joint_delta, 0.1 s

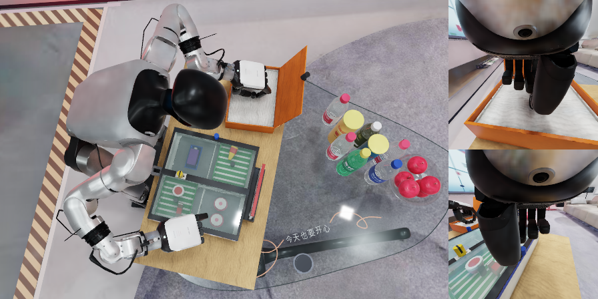R joints 11 -34 -59 -8 -46 -64 -2, 125 -232 278, 2 25 -97, 88 45 13, 35, tips 6 87 208, -10 172 200, -14 78 131, -32 79 122, -52 87 116. L joints -29 67 -30 -32 13 58 25, 250 238 227, 8 -33 -94, -100 -7 -6, 15, tips -58 -102 196, -70 -160 185, -50 -79 119, -66 -79 108, -83 -83 96. Camera 234 -315 1457, -4 27 -96, 99 16 0

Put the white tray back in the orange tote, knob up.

R500500500500500500500502t500500500i500499500l500500500 L492486487523505488507485t500500500i500500500m500500500r500500500l500500500
